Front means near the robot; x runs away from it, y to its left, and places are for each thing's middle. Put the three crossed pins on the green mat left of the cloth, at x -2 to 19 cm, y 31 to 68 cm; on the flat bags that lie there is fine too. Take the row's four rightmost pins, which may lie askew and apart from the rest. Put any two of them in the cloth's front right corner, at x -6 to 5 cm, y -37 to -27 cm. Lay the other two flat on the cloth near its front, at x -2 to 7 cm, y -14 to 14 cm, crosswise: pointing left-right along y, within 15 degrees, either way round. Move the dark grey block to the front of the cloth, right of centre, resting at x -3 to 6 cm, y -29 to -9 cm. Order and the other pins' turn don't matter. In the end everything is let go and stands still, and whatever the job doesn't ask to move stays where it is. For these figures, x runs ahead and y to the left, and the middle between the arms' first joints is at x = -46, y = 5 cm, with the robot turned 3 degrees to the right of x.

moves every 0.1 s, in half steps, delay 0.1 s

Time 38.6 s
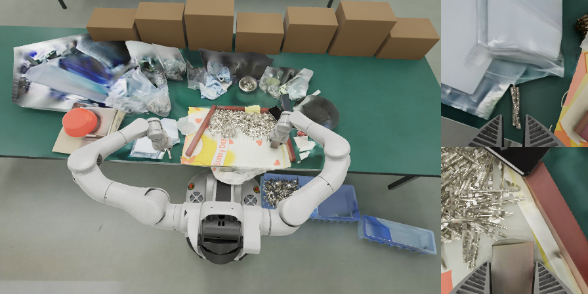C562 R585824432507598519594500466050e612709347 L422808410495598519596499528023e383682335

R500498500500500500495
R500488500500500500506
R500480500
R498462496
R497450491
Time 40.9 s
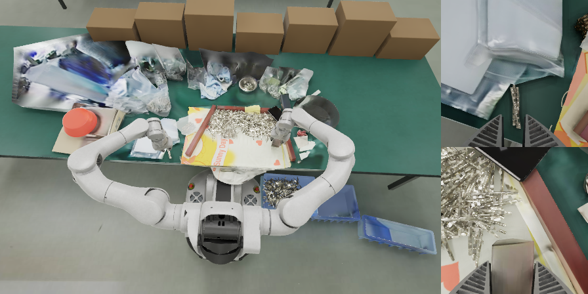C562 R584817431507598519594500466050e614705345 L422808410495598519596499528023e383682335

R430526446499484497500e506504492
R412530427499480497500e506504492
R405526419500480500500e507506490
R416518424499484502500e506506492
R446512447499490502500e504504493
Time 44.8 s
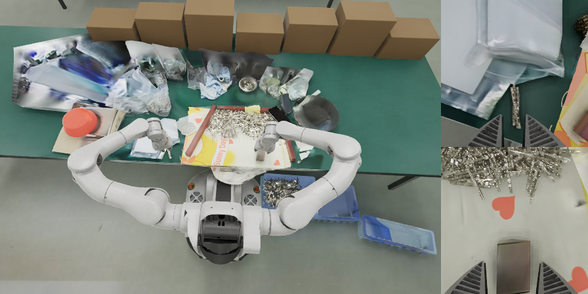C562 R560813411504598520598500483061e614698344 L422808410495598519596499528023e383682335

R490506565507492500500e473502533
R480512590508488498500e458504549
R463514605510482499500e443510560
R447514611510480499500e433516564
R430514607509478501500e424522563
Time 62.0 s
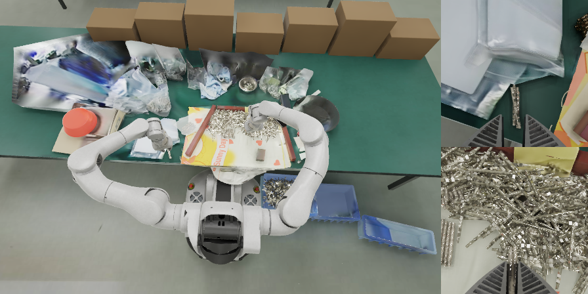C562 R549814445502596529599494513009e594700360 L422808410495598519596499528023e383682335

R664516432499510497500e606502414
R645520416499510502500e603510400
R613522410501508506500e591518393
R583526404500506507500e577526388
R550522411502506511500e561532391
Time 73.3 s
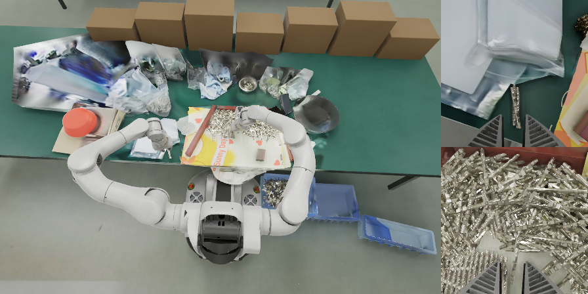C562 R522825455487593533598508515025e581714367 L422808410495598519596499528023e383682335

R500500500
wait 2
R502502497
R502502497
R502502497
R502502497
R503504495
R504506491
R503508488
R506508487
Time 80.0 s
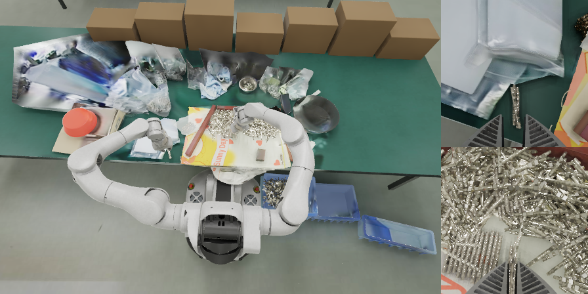C562 R523821449490596528594500533004e579708368 L422808410495598519596499528023e383682335

R506468484498464499500
R506470484500464500500
R506470484500464500500
R506468484498464499500
R506480492498480499500
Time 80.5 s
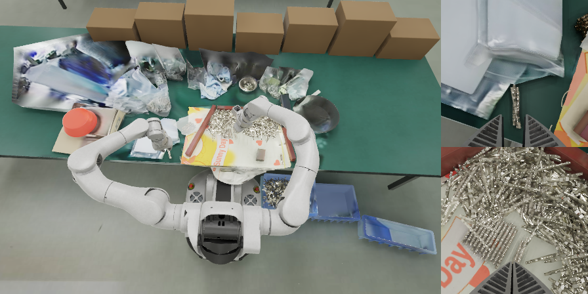C562 R523814445482596523578500562000e582702367 L422808410495598519596499528023e383682335

R505492496
R507500497
R507500497
R507502497
R507502497
R507502497
R507502497
R507502497
R506500499
hold
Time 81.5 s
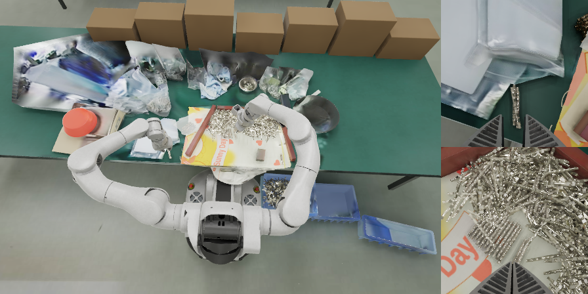C562 R523813445482596522577500564000e582701367 L422808410495598519596499528023e383682335

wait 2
R501504503500506500522
R499508504500512500522
R497514505500518500514
R491514506500522500500
R490514508501520503500
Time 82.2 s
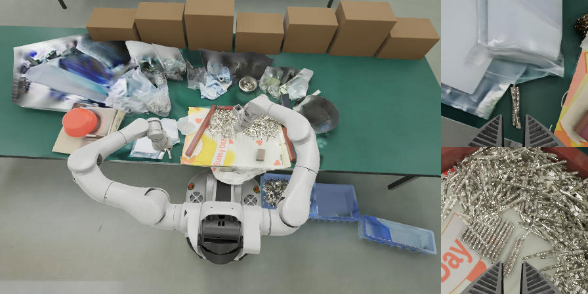C562 R524815446486596524584499554021e581702367 L422808410495598519596499528023e383682335

R490510508501512503500
R493508507501512503500
R490508508502516501500
R488508507502516501500
R488508507501512503500
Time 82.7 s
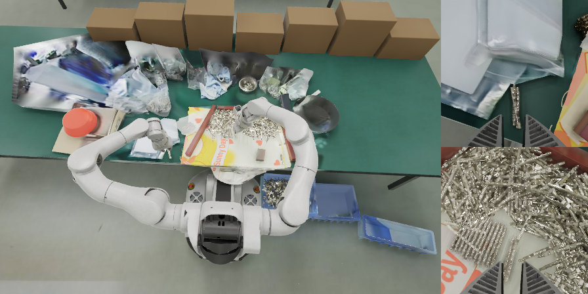C562 R524817447489596526590499543021e580705368 L422808410495598519596499528023e383682335

R490508508501512503500
R490506508499510502500
R488504507499508502500
R489504502500508500500
R490506501502508501500
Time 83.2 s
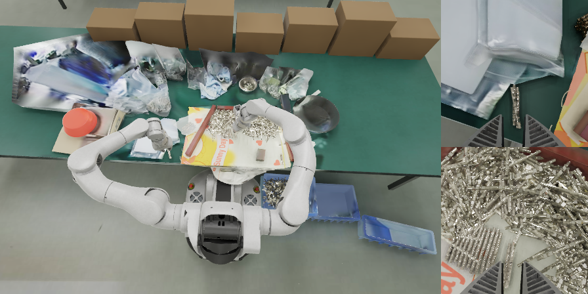C562 R524819449491596527594499535021e579707368 L422808410495598519596499528023e383682335

R488506504501508503500
R491504503501508503500
R492504504501508503500
R489504502501508503500
R492504504499508502500
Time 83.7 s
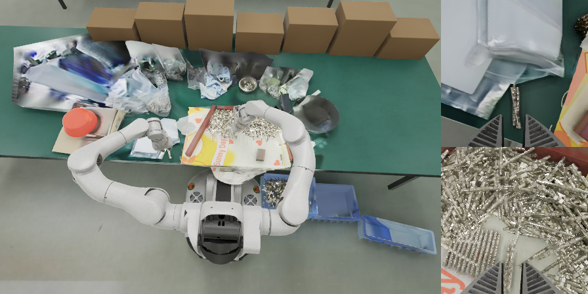C562 R524820449493596528596499529021e578708368 L422808410495598519596499528023e383682335

R491504503499508502500
R492504502500506500500
R491504503502506501500
R488504504501508503500
R489504502501508503500
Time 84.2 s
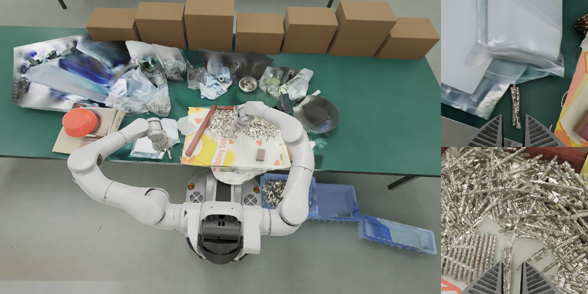C562 R524821450494596528597499523021e577709368 L422808410495598519596499528023e383682335

R491502503
R490502501
R491500499
R491500499
R493500500
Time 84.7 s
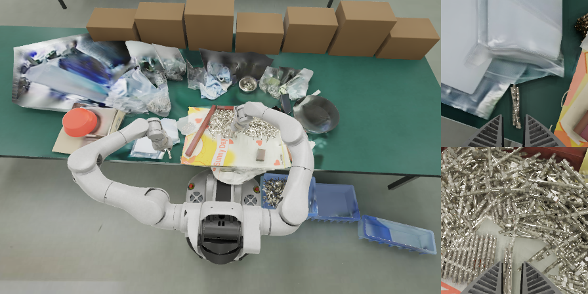C562 R524822450495596528598499521021e577710368 L422808410495598519596499528023e383682335

R492498502
R492498502
R494500501
R494500501
R494500501
R494500501
R494500501
R496498499
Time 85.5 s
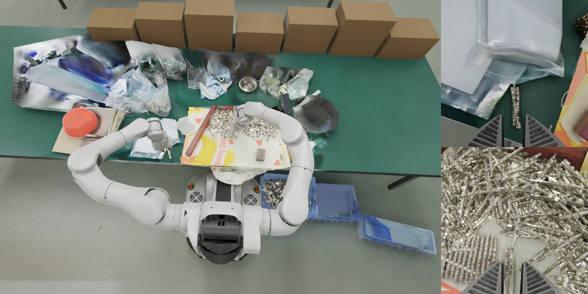C562 R523822450494596528598499521021e577710368 L422808410495598519596499528023e383682335

hold
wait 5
R499502502
R499504502
R498504503
R499506502
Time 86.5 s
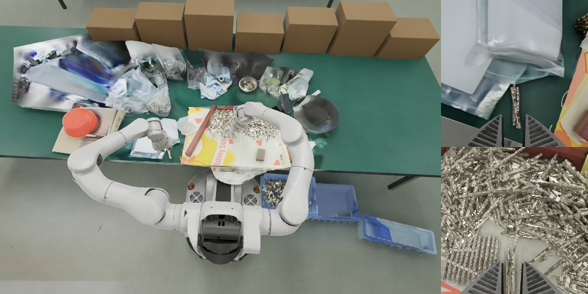C562 R523822451494596529598500520021e577710369 L422808410495598519596499528023e383682335

R497508501
R497508501
R500508500
R500508500
R500508500
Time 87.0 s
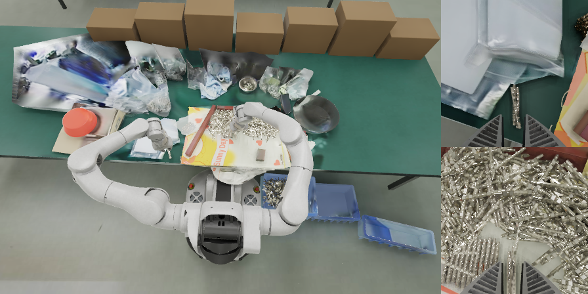C562 R522822452494596529598500520021e576711369 L422808410495598519596499528023e383682335

R501508498
R501510498
R501510498
R501510498
R502510497
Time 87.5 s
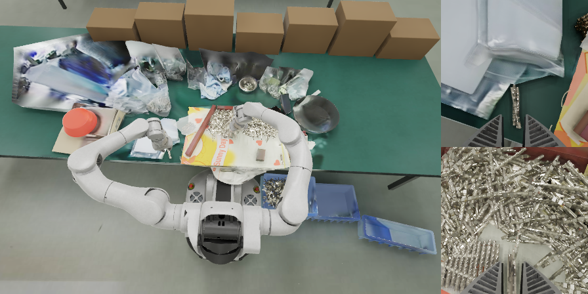C562 R522823452494595529598500520021e575712369 L422808410495598519596499528023e383682335

R502510497
R502510497
R502510497
R503510495
R503510495
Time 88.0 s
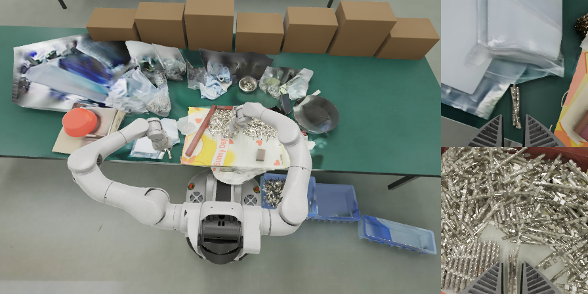C562 R522824452494596529598500520021e575712369 L422808410495598519596499528023e383682335

R504510493
R503510495
R505510496
R507510497
R508510496
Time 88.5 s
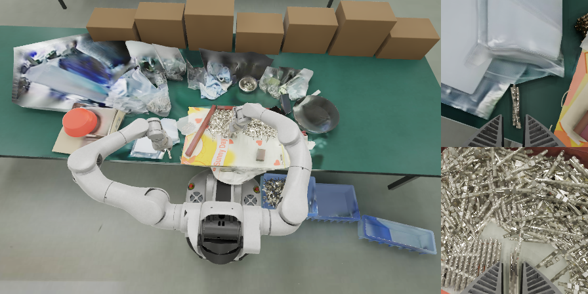C562 R521825452494596529598501520021e575713369 L422808410495598519596499528023e383682335

R508508496
R509508494
R509508494
R511508495
R509508497
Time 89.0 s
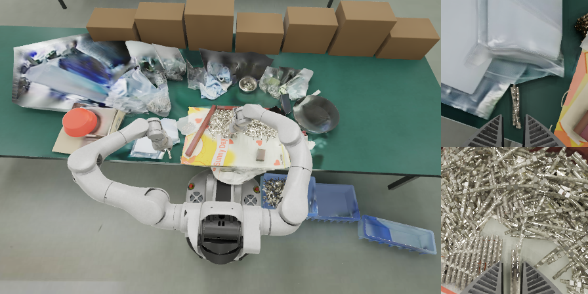C562 R521826450493596528598501521021e576713369 L422808410495598519596499528023e383682335

R511506495
R511506495
R511506495
R509504497
R509504497
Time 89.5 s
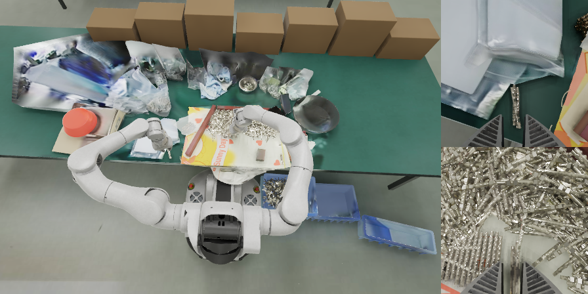C562 R522826449493596528598501521021e577713368 L422808410495598519596499528023e383682335

R508504498
R510504499
R510504499
R509504501
R507504500
R508504498
R507504497
R508504498
R507504500
R507504500
R507504500
R508504498
R508504498
R500500500
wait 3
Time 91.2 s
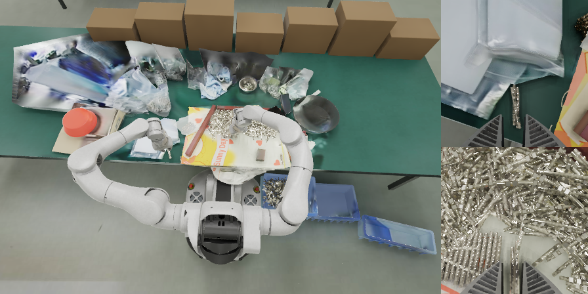C562 R522826450494596529598500521021e577713368 L422808410495598519596499528023e383682335

R502502497
R504502498499500502495
R504502498499500502495
R506502499500500500492
R503502499500500500493
R503502499500500500495
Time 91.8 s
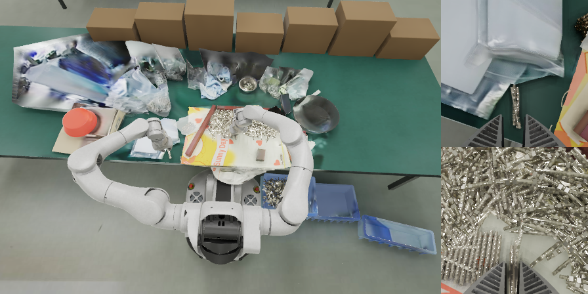C562 R522826449493596528598501521012e577713368 L422808410495598519596499528023e383682335

R502502501500500500495
R502502501500500500495
R503502499500500500495
R501502498500500500506
hold
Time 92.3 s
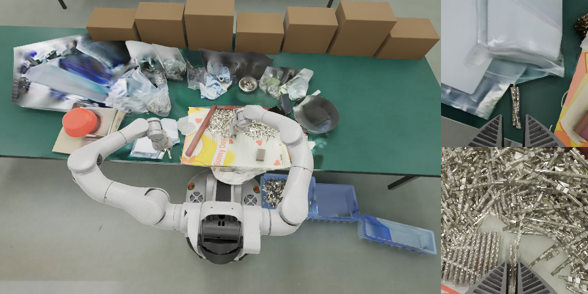C562 R522826449493596528598501520009e577713368 L422808410495598519596499528023e383682335

hold
hold
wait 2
R502492501
R502482501
R499472494500486500500
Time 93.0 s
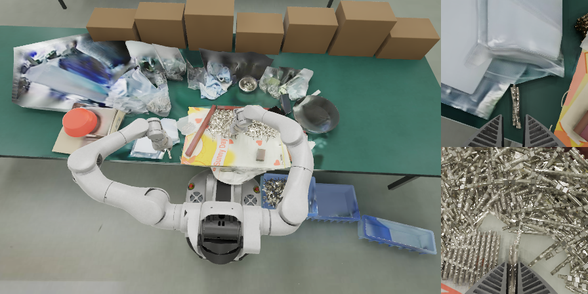C562 R523825450493596529598501520009e578711368 L422808410495598519596499528023e383682335

R498468489500470500500
R502466487500466500500
R502466487498468499500
R500468486498466499500
R500468486500466500500
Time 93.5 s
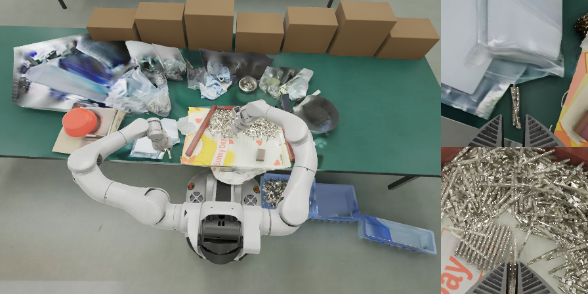C562 R522818447486596526588501547009e581705367 L422808410495598519596499528023e383682335

R501468484500468500500
R503468485500468500500
R503478492500480500500
R502490497
R504498498
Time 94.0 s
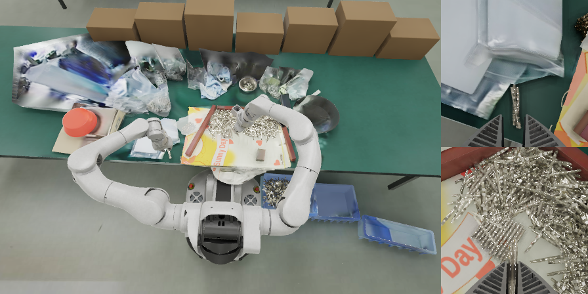C562 R521812444480595523577501564009e583700367 L422808410495598519596499528023e383682335

R504500498
R504500498
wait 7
R500502500501498498500e497500501
R501506503504490498500e503496499
R501512503508478498500e509492497
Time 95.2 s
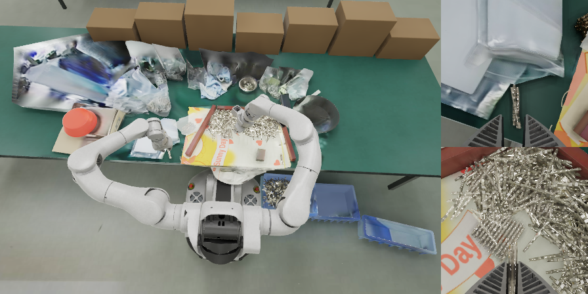C562 R523813444481596523575499566009e584699366 L422808410495598519596499528023e383682335

R492516497510468499500e514488493
R486518481510460499500e518486491
R481522461507452500500e522484488
R480526436502446501500e523484487
R483526414496444502500e523482487
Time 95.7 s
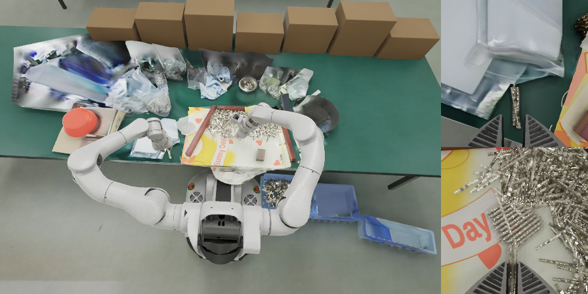C562 R522820436475595520543493590009e588696364 L422808410495598519596499528023e383682335

R487524400492446502500e521484487
R491520402492454502500e518486488
R495514417492464502500e514488490
R495506446494478501500e509492494
R494500479499492502500e504496498
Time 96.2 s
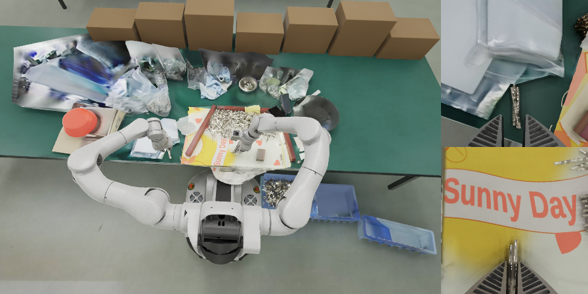C562 R522826414471596503508500600009e592693362 L422808410495598519596499528023e383682335

R495498497
R494498501
R494498501
R495498504
R495498504
R495498504
R495498504
R495498504
R495498504
R496500502
hold
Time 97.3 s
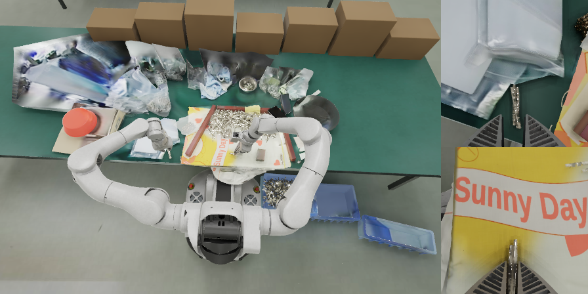C562 R522825413471596502507500600009e593693361 L422808410495598519596499528023e383682335

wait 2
R497496501500500500517
R498492499500500500517
R507458497500500500511
R514426493
R522410496
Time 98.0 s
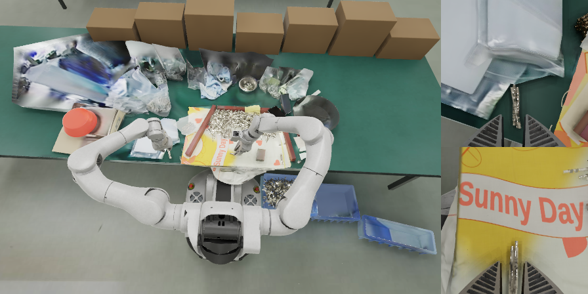C562 R522820413470596502507500600025e594690360 L422808410495598519596499528023e383682335

R522408496
R516444498
R507480500
R503498495
R503500495
